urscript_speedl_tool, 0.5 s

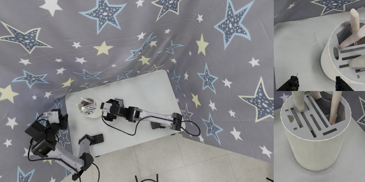R -213 886 95, -81 55 18, 22 0 98, 94. L -457 825 46, -2 75 66, 100 -1 3, 35. Camera 1163, 0 97 24, 100 0 0

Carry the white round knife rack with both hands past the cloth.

halt
